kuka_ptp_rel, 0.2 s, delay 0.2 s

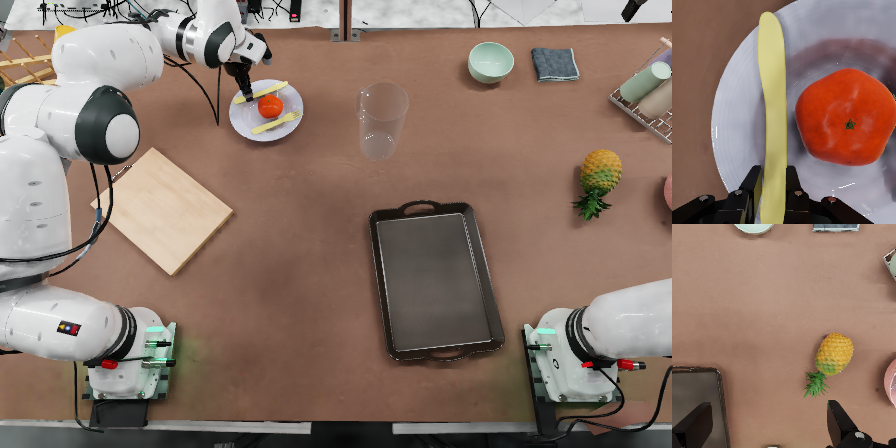R joints 4 -1 -8 -90 1 83 -7, 520 -545 477, -10 1 -99, 8 -100 -2, 89. L joints -14 50 -7 -77 6 128 45, 702 298 50, 0 -1 -100, -92 -39 1, 22. Camera -89 14 1026, 36 2 -93, 0 -100 -2

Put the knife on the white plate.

R: GRIP(89.3)
L: PTP_REL {A1 0.00, A2 -0.01, A3 0.04, A4 -0.09, A5 -0.05, A6 0.10, A7 0.05}
L: GRIP(0.0)
